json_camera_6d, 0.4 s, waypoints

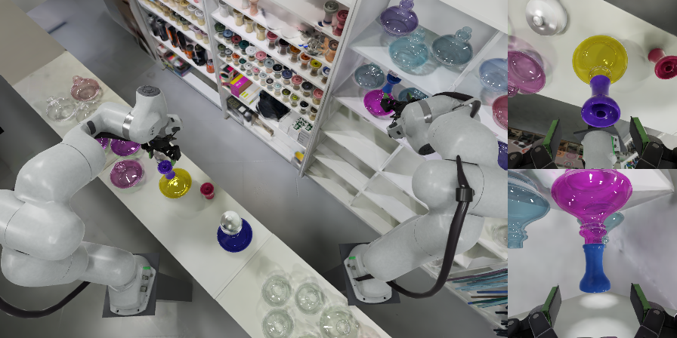R 581 -302 1246, 1 -69 73, -100 0 2, 88. L -357 -35 1197, -11 59 80, 95 31 -10, 87. Camera 1308, -1 -41 -91
{"right": {"position": [0.581, -0.302, 1.246], "rotation": [0.010, 0.725, 0.688, -1.000, -0.003, 0.017], "gripper": 0.088}, "left": {"position": [-0.357, -0.035, 1.197], "rotation": [0.303, -0.745, 0.594, 0.946, 0.308, -0.096], "gripper": 0.087}}

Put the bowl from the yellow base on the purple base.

{"right": {"position": [0.581, -0.302, 1.246], "rotation": [0.010, 0.725, 0.688, -1.000, -0.003, 0.017], "gripper": 0.088}, "left": {"position": [-0.354, -0.024, 1.189], "rotation": [0.330, -0.743, 0.582, 0.942, 0.302, -0.147], "gripper": 0.088}}
